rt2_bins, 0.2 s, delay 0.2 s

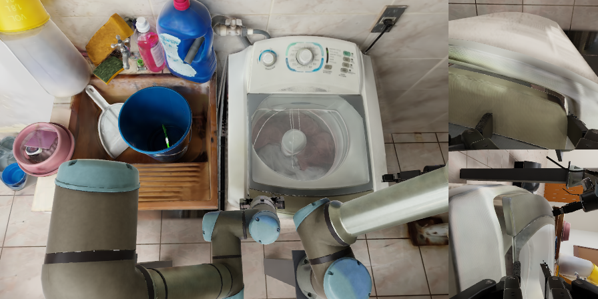R 308 -600 31, 7 94 -34, -8 35 93, 24. L 253 -164 -7, 40 -11 -91, -1 99 -13, 81. Camera 73 -22 991, 34 -2 -94, -2 -100 1

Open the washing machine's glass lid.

0 128 128 128 128 128 128 186 128 128 130 128 129 128 23
